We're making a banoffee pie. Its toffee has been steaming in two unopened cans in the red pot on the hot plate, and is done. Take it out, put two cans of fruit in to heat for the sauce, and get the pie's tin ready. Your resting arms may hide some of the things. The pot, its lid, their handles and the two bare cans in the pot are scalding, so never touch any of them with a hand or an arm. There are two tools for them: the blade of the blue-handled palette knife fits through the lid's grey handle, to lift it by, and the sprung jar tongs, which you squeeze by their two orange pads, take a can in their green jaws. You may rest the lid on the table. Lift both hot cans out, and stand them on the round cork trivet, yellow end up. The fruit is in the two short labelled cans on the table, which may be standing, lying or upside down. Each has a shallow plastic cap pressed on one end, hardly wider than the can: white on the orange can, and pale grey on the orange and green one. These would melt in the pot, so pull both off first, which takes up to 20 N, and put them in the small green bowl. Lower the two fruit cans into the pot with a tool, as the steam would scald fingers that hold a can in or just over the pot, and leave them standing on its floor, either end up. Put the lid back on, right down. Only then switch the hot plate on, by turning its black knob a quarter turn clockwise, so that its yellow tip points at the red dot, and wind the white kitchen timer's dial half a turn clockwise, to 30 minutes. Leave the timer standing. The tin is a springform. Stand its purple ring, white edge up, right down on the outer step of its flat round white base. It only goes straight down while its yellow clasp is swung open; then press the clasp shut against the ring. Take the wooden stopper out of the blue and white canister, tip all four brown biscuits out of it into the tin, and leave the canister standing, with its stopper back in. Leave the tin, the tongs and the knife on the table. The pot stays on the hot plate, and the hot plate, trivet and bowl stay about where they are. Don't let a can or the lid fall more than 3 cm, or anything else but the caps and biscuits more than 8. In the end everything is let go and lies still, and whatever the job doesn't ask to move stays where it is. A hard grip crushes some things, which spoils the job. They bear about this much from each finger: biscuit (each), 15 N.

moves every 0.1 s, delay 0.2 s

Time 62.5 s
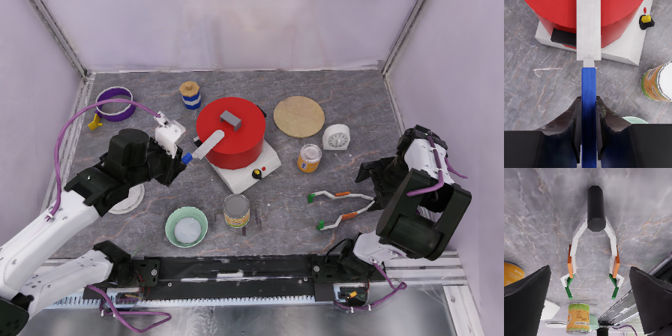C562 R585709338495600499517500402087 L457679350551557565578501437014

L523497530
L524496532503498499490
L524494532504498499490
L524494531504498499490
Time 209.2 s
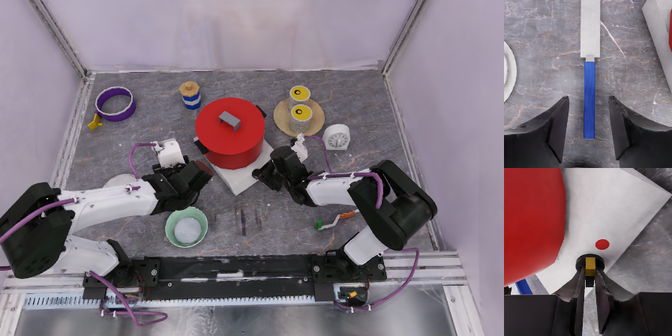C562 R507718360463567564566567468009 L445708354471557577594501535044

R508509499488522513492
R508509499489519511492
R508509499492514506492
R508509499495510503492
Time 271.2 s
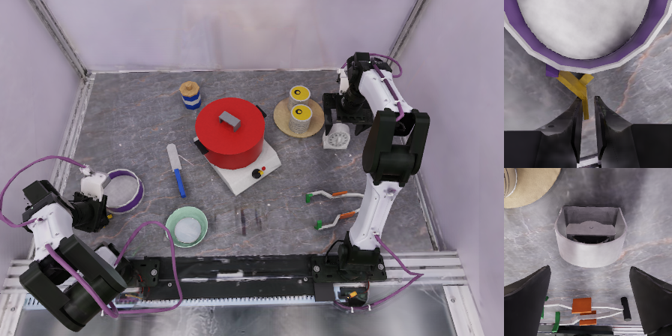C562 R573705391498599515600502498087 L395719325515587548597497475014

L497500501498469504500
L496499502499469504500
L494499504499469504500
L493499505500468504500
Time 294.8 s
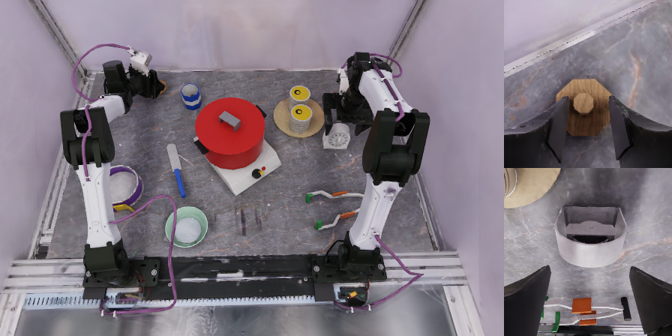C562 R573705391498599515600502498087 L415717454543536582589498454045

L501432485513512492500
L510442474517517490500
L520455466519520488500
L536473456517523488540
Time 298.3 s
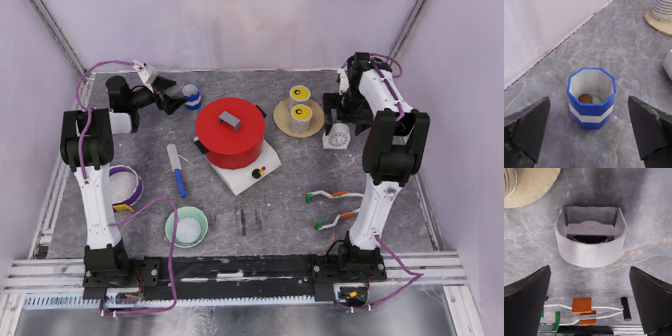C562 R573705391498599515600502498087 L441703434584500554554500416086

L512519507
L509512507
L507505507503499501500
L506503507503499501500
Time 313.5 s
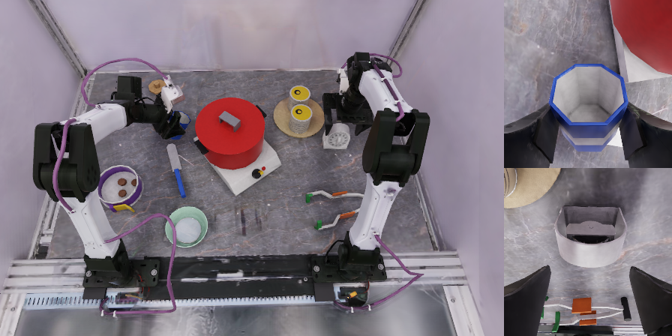C562 R573705391498599515600502498087 L445708403571557541550500413060

L517458564525503469490
L512454565527504470490
L509454563527504471490
L505462556525505475490
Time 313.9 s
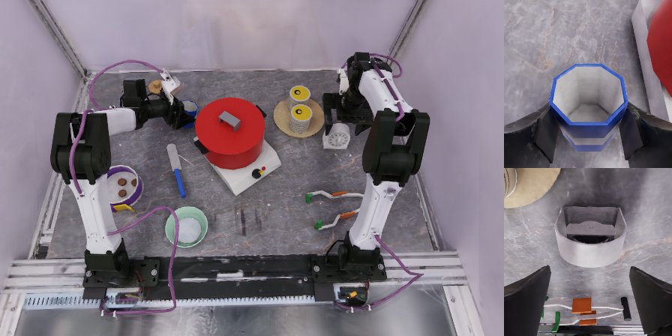C562 R573705391498599515600502498087 L450711421580532550555494417060

L502468549524505479490
L501474530521506486490
L500478515519506491490
L500480503517506495490
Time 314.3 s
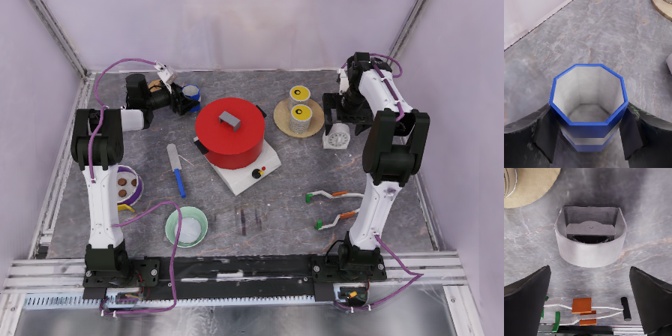C562 R573705391498599515600502498087 L451712436582513555556491418060

L500482501516506497490
L500486500516506498490
L499490500514505499490
L499494499513505499490
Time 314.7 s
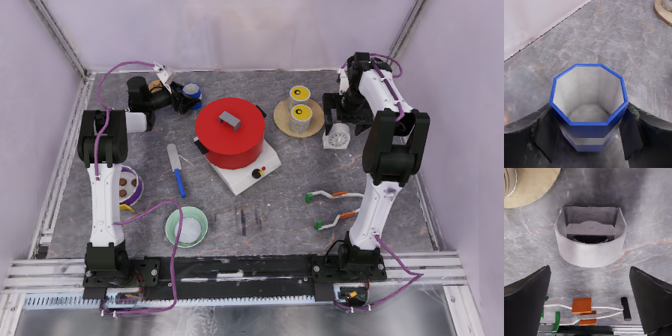C562 R573705391498599515600502498087 L451714439583507555556491417060

L498499499511505499490
L498501498510505500490
L498504497508504500490
L497503496506504500490
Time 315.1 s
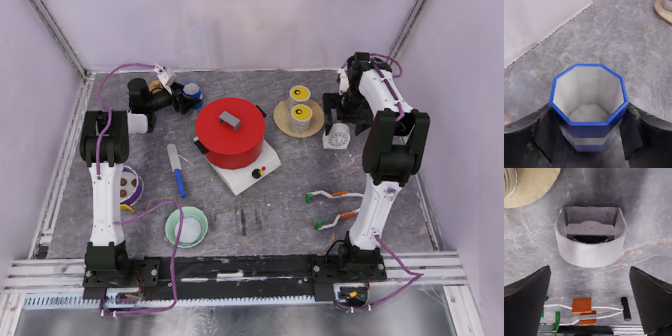C562 R573705391498599515600502498087 L451714439584504554555496416060

L497503496506503500490
L497503496505503500490
L497503495505503500490
L497503496505503500490
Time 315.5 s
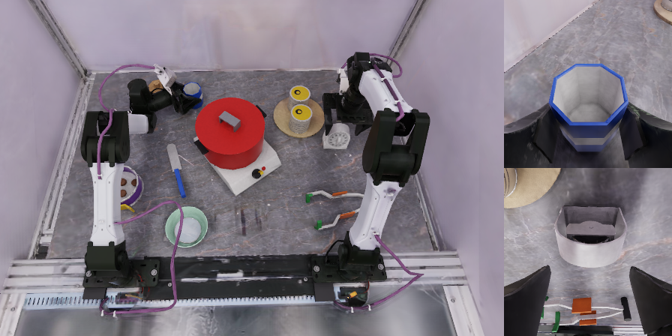C562 R573705391498599515600502498087 L451714440584503554554497416060

L497503496505503500490
L497503496504503500490
L498502496503502500490
L498502497
L498502498
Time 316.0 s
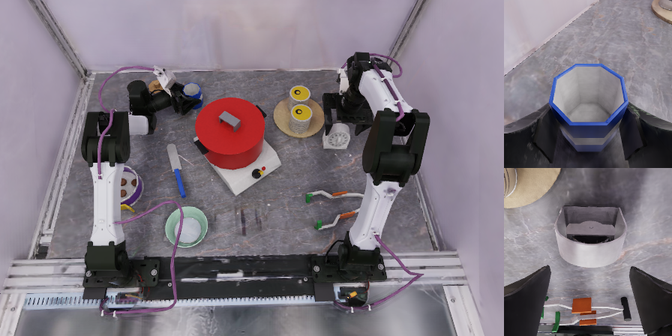C562 R573705391498599515600502498087 L451714439585500553553500415060

L498502498
L498502498
L499502499
L499502499
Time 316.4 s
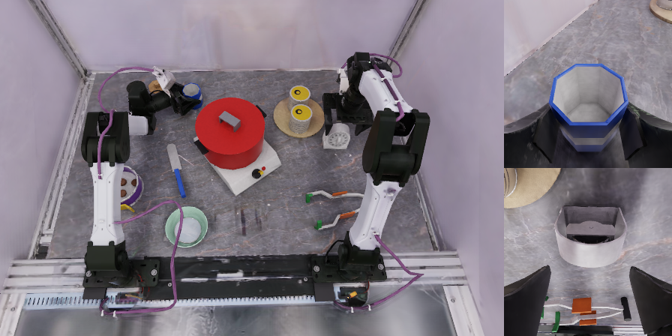C562 R573705391498599515600502498087 L451714439586500552552501414060

L500502499
L500502499
L500502500
L500502500
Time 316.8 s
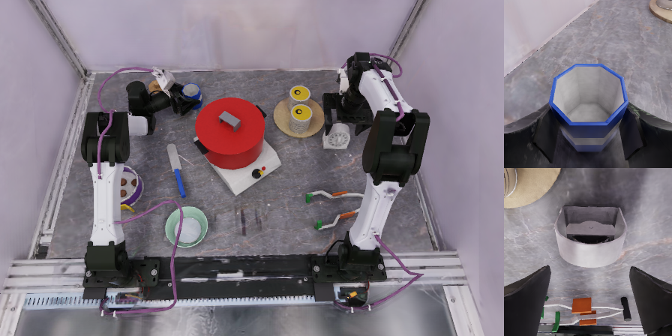C562 R573705391498599515600502498087 L451714439586499552552502414060

L500502500
L500502500
L500502500
L500502500499500500528
L500502500499500500528
L500502500499500500527
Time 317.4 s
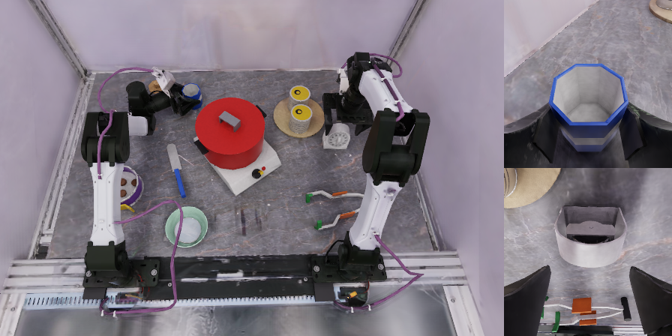C562 R573705391498599515600502498087 L451714439586499552552502414060

L501494502
L503484504506500500500
L503481505507500500500
L502481505507500500500
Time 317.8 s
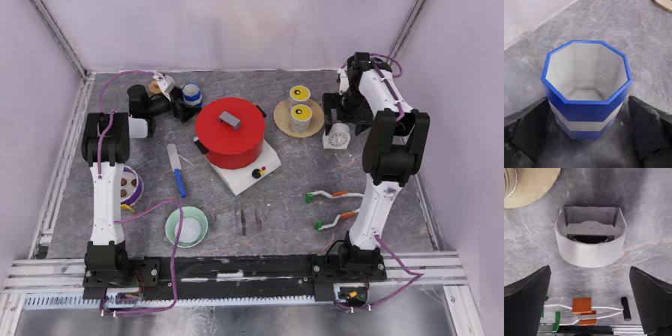C562 R573705391498599515600502498087 L450720437585503552552495415086

L500481505507500500500
L500482505506500500500
L500483505505500500500
L500485504504500500500
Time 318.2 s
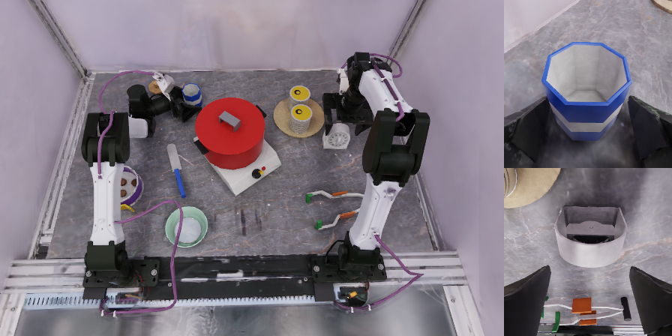C562 R573705391498599515600502498087 L450719437585502552552497415086

L500486504504500500500
L500488503503500500500
L500489502
L500492501
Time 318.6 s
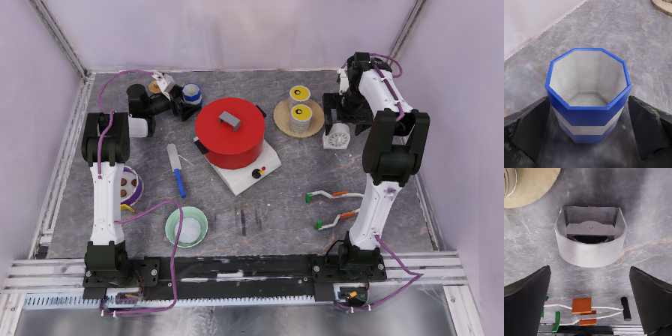C562 R573705391498599515600502498087 L450717438585501552552499415086

L500496501
hold
L500504499
L500506499
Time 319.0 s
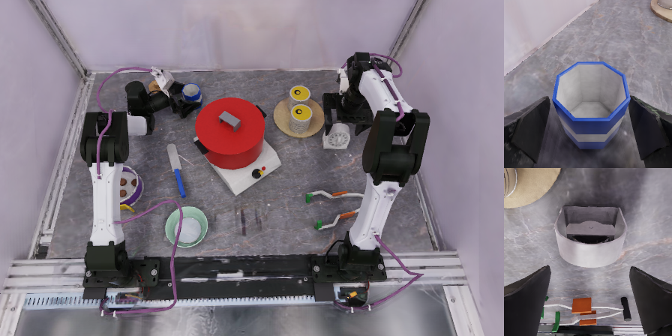C562 R573705391498599515600502498087 L450714439585500552552501415086

L500506499
L500505499
L500505499
L500505499
L500505499
L500505499
L497502497
L494498495
L490493491
L487487487
L482479485
L479473485499502500500
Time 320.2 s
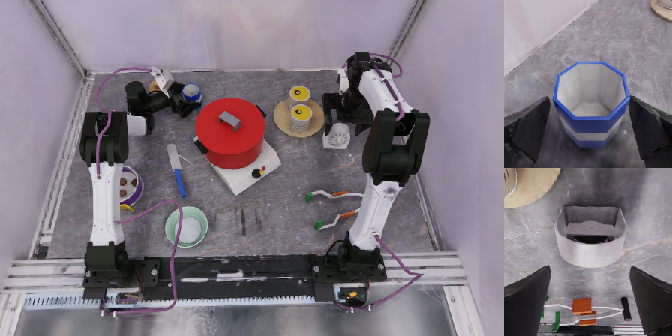C562 R573705391498599515600502498087 L449714438585500552552500415086

L471468484498500501500
L465467483496498501500
L461479493493490503500
L459489505490483504500
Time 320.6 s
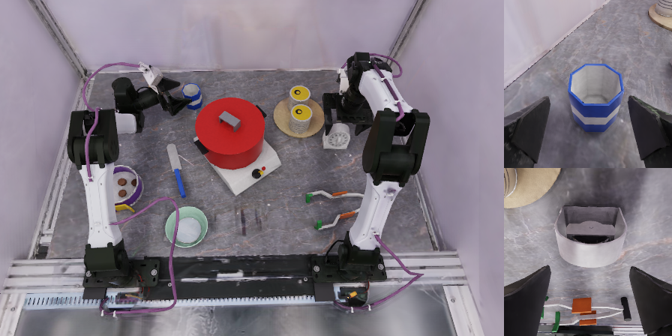C562 R573705391498599515600502498087 L441705435584500554554501416086

L463506513487479506500
L465519516484477507500
L467525518483477509460
L465522520484476511460
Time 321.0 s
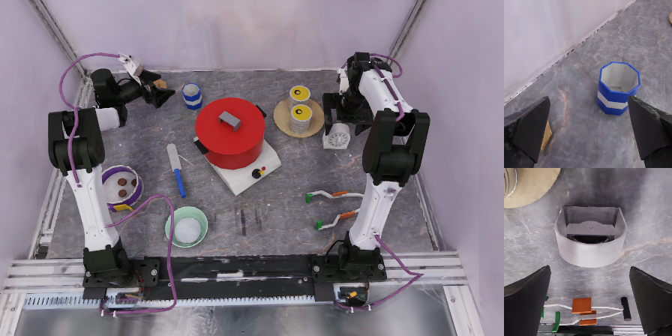C562 R573705391498599515600502498087 L429698437575506566566499425086

L465512526486477513470
L466506529487478514500
L472498529490482512500
L477499527492486511500
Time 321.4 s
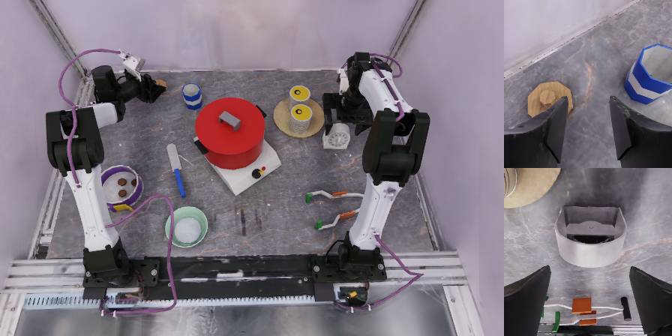C562 R573705391498599515600502498087 L420704443558523578581496441047

L486511516492491507500
L494524506491495504500
L500534498491498502500
L503534497492499501500
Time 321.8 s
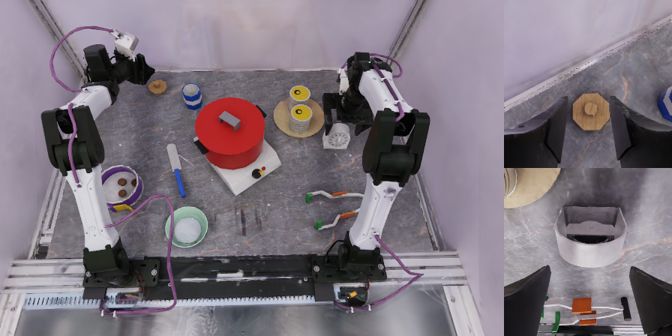C562 R573705391498599515600502498087 L412694452544528585588503453046

L504527498494500500500
L504523499496501500500
L505520499496501500500
L505513499
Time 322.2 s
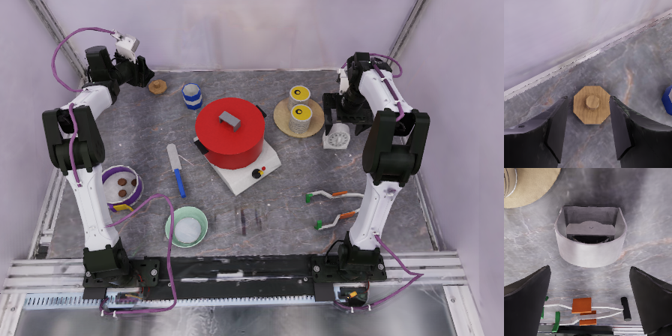C562 R573705391498599515600502498087 L411698452542533585589502455046

L504504500
L502496501
L500494501
L498494501
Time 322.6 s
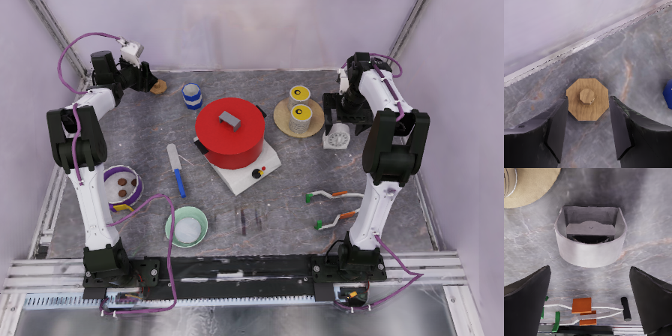C562 R573705391498599515600502498087 L413704451543536583589500454046

L498494501
L498494501
L498494501
L498495501
L498495501
L499495501
L499500505503500500500
L499505509503499500500
L500512511503499500500
L501519511
L502524508
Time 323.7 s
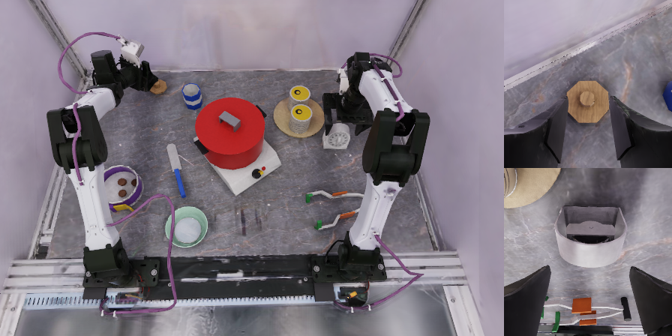C562 R573705391498599515600502498087 L413703452543535583589501454046

L503526505
L503521505
L504517506
L504515506
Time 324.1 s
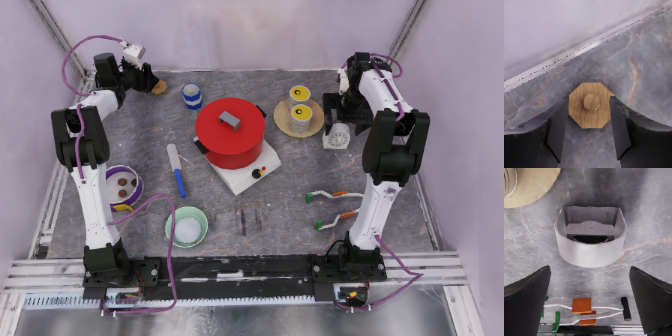C562 R573705391498599515600502498087 L412708454543534584589501454046

L505516505
L506518504
L506518503
L506516502
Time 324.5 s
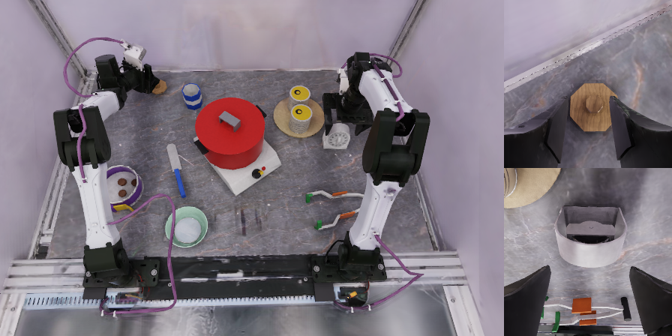C562 R573705391498599515600502498087 L412710455542534584589502454046

L506513502
L505510502
L505510501
L505511501
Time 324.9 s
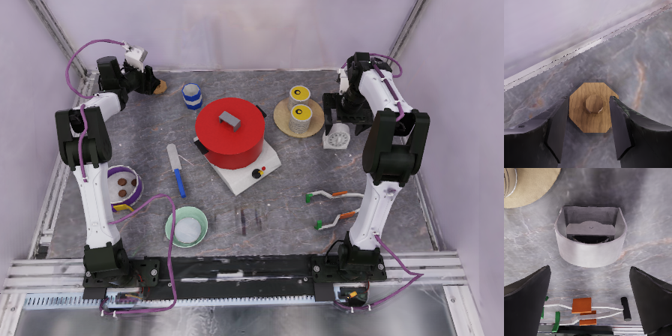C562 R573705391498599515600502498087 L412711455542534584589502454046

L505511501
L505511501
L504508500
L502502500
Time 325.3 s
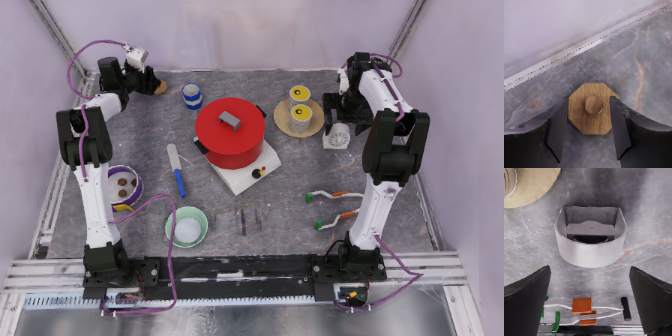C562 R573705391498599515600502498087 L413712455542534584589502454046

L500497501
L498496501
L499496501
L499497500
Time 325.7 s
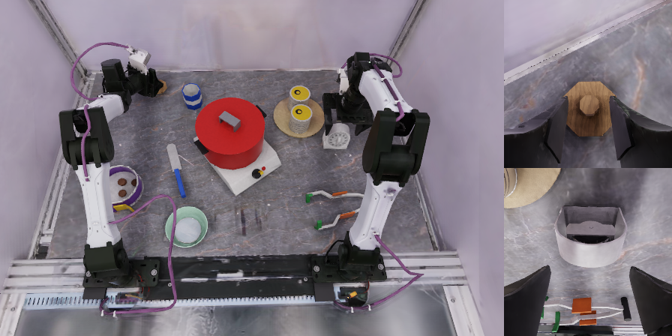C562 R573705391498599515600502498087 L414715455542534584589502454046

L499498500
hold
hold
hold
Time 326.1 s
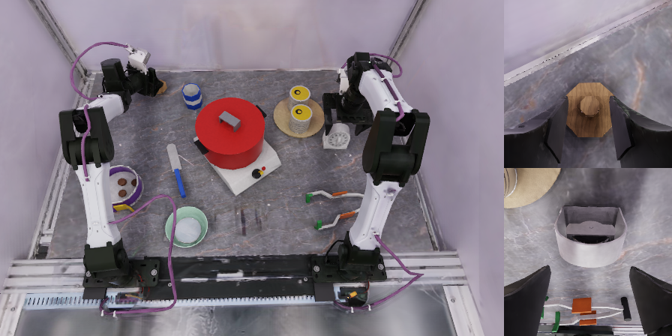C562 R573705391498599515600502498087 L414714456542534584589501454046

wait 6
L499499500500500500460
L499499500500500500460
L499499500500500500466
L499499500500500500481
L499499500500500500481
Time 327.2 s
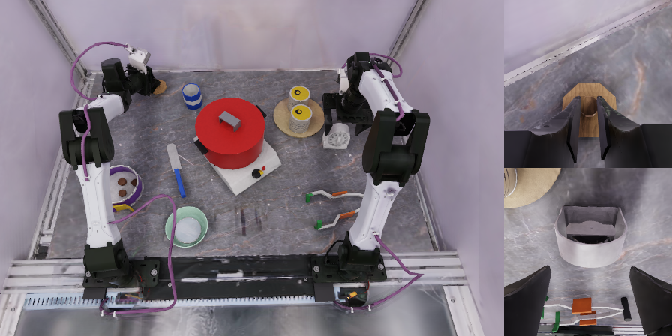C562 R573705391498599515600502498087 L414714456542534584589501454019

L499499500500500500481
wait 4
L500492498499500500490
L500485497498500499490
L500470497
L500455497499499500490
L506441491501497500490
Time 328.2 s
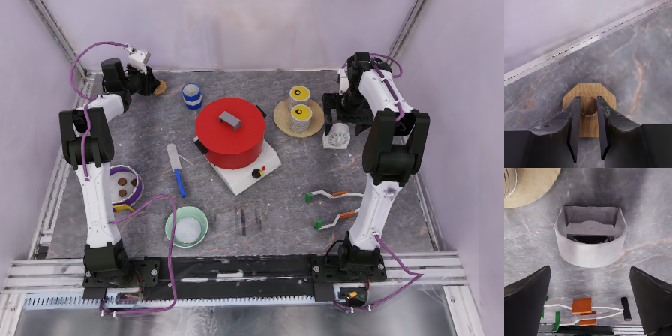C562 R573705391498599515600502498087 L414714455543535584589501454019

L511430485504494500490
L519436472504492500490
L529453460502492499490
L536473453501492499490
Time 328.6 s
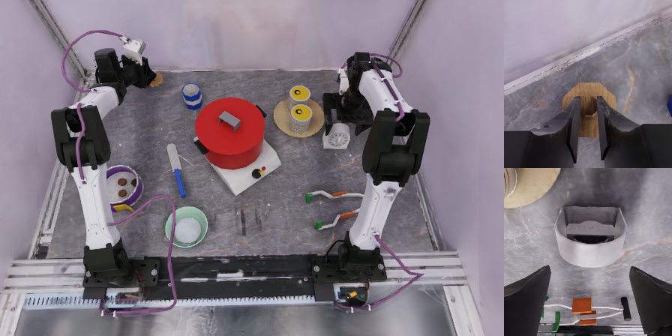C562 R573705391498599515600502498087 L414700453539535585591501458019

L536484453500492499490
L532488453501491499490
L529484455502489500490
L530483456503488500490
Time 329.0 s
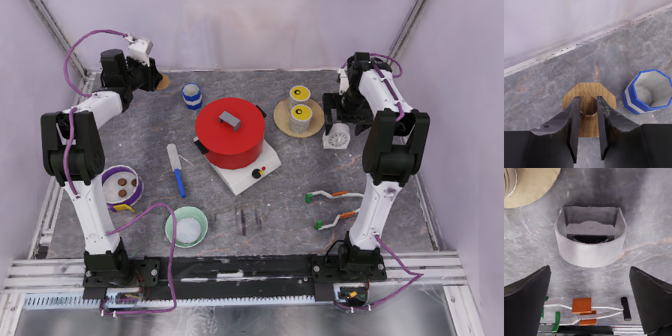C562 R573705391498599515600502498087 L425692439535536586593500462019

L533482457504488500490
L532489472504489499490
L528497486503490499490
L516503502502492499490
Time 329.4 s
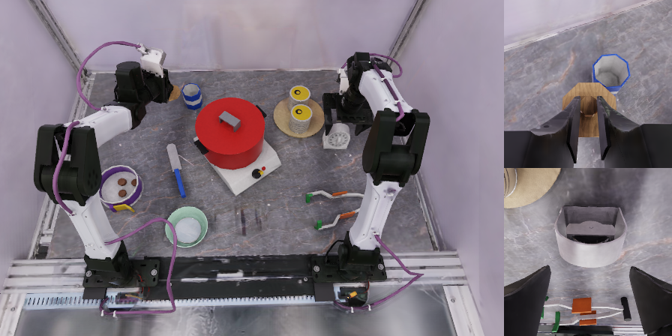C562 R573705391498599515600502498087 L437688425529536589595501469019

L506509509500494500490
L501511512500496500490
L502511514
L502509510
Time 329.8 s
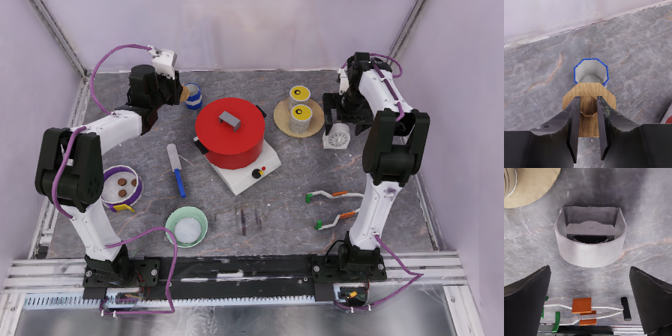C562 R573705391498599515600502498087 L443686423525534591596501473019

L502506507
L502504505
L502503505
L502503505
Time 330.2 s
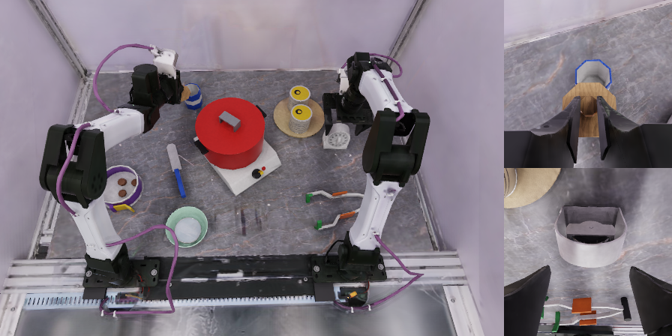C562 R573705391498599515600502498087 L443688425524535591597501474019

L502503505
L502503504
L502503502
L503501501
L503499500
hold
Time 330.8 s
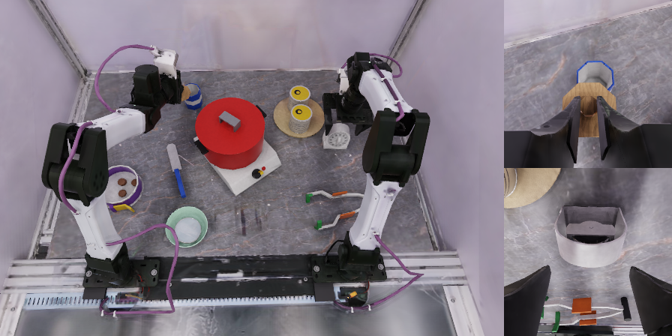C562 R573705391498599515600502498087 L443689426523535591597501475019

hold
hold
hold
L500502503
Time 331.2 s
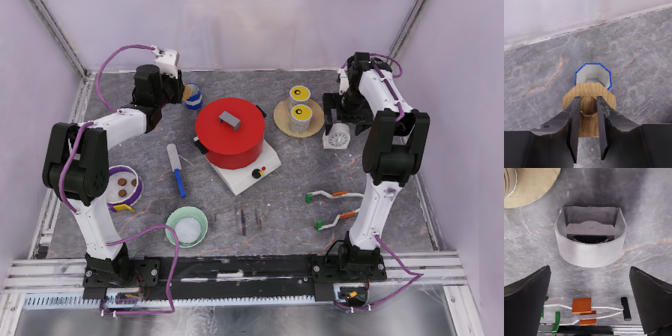C562 R573705391498599515600502498087 L444689426523534591597501475019

L501503506
L503504510
L505506513
L506507514
L507507515
L507508514
